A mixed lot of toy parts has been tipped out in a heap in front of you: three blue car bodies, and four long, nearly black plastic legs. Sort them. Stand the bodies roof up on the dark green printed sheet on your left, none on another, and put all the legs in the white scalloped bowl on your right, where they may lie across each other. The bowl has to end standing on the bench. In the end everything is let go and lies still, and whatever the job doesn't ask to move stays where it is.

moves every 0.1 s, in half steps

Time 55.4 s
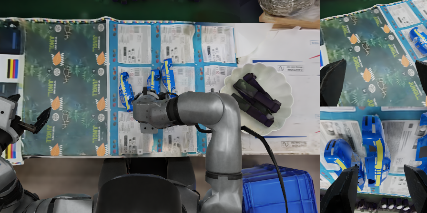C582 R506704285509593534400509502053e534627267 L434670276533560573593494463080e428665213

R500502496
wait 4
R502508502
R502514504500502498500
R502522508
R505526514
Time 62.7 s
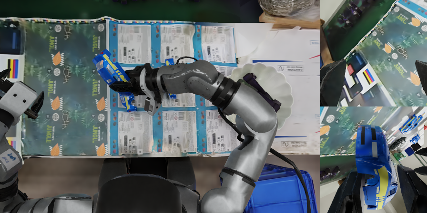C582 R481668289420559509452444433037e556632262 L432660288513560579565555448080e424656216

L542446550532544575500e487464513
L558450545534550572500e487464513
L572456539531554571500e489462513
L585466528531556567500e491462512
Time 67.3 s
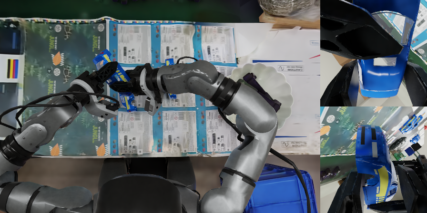C582 R481668289420559509452444433037e556632262 L480666298550553568439577485048e423645233

hold
R498500500500500500518
R498500500500500500518
R498500500500500500515
L498494502
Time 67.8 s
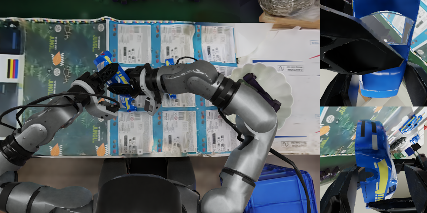C582 R481668289419559509452444433054e556633262 L480666297550554567437576485048e423645233

L500496502
L500496502
L500496502
R508496500 L496500502
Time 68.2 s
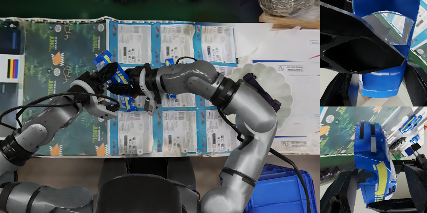C582 R481668289419559509452444433054e557632262 L480666297550554568437577485048e423645233

R514490497 L492502502
R518488497 L490506502
R516486493 L488508501
R516488493 L490508500
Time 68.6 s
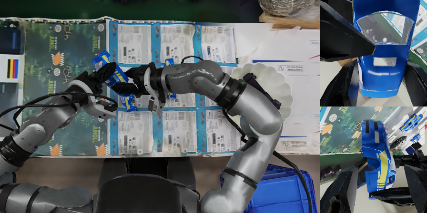C582 R484667289420559510451444433054e558631261 L479667297550553568438577486048e423644232

R514490495 L490508502
R512492495 L490508502
R510492496 L490508502
R510492496 L490506500
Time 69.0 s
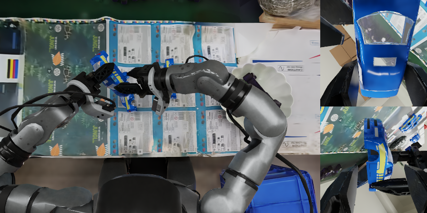C582 R486665288420559510451444433054e560630260 L478668298551553568438577486048e422644232

R510492496 L492504500
R510492498 L492506502
R508494496 L494504502
R510486496 L488492503
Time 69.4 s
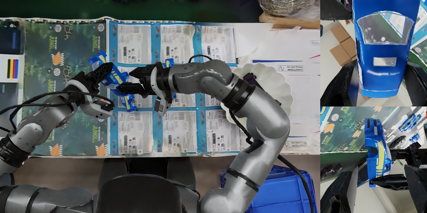C582 R487664288420559510451444433054e561629260 L477668298550553568438577486048e422643231

R514474495 L484480501
R512480497 L488484501
R506492496 L496492500
hold
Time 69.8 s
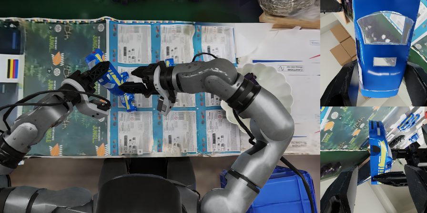C582 R489661288420559510452444432054e562628259 L475665298550553568437577486048e422641230

hold
hold
L476528501486490501490e500500496
L418598492455468512490e497500488
L342678458413442526490e495498478
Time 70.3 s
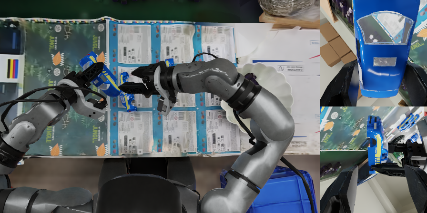C582 R489661288419559509452444432054e562627259 L471671298545560566437574475048e421641230

L287724398384424536490e495494472
L352650411417448524490e495496482
L356622377419448524490e497494482
L361602351417448524490e497492482
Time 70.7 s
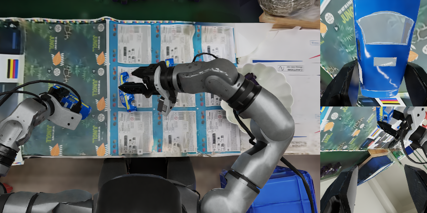C582 R489661288419559509452444433054e562628259 L438703278509596525451526417048e421640226

L373584354423452524490e497492484
L436536421461474512490e500496494
L476512467484492505490
L489506483492498504490
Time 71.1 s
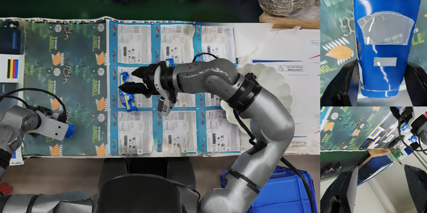C582 R489661288420559509452444433054e562628259 L427710266500600504463503407048e420640224

L491504486494498502490
L491504486494498502490
L493504488
L494504490
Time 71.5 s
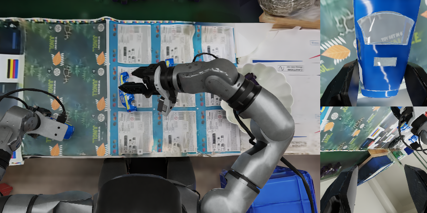C582 R489661288419559509452444433054e562628259 L426710265500600502464502407048e420640224

L496502494
L498502496
hold
hold
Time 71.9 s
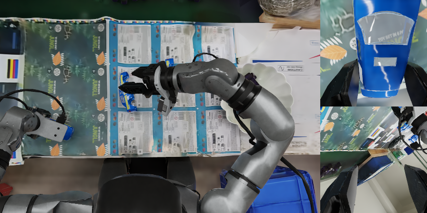C582 R489661288420559509452444433054e562628259 L426711264499600501464500407048e420640224

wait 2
L500516500
L500532500
L498532500
L498520504
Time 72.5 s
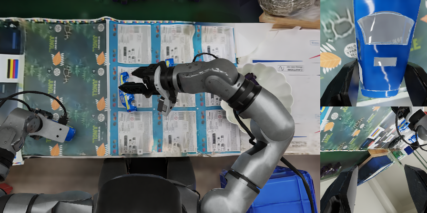C582 R489661288419559509452444433054e562628259 L426715263499600500465499406048e421643224

L498508504502502502522
L500504506502502500522
L500500506502502500518
L502500504
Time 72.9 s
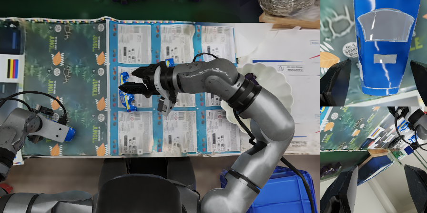C582 R489661288419559509452444433054e562628259 L425716263499600500464499407068e421644224

L504500504
L502500504
hold
L502466502
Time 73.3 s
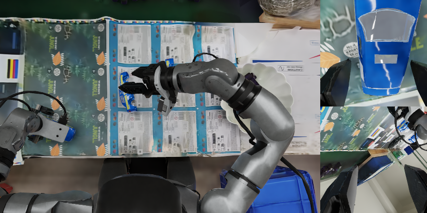C582 R489661288419559509452444433054e562628259 L425715263498600500464500407069e421642224

L502430500
L506414502
L512422503
L514430503500498494505
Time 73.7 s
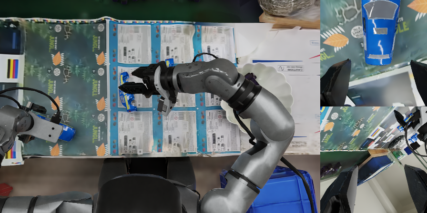C582 R489661288419559509452444433054e562628259 L424701264497600501464499407070e421631224

L512430501500498494505
L512456501
L512482499
L508500502
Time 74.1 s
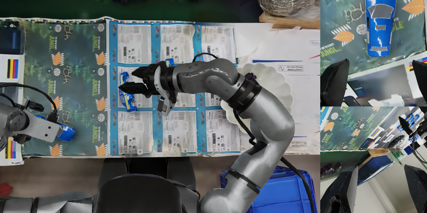C582 R489661288419559509452444433054e562628259 L426694264499600500464500407073e423623224

L502500500
hold
hold
hold
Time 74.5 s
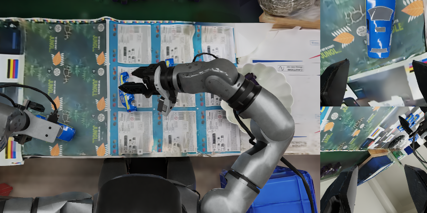C582 R489661288419559509452444433054e562628259 L426695264499600500464500407073e422623224

hold
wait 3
R498506502498502498500e496500502
R496524506494508490500e490500506
R496552510487518481500e479500513
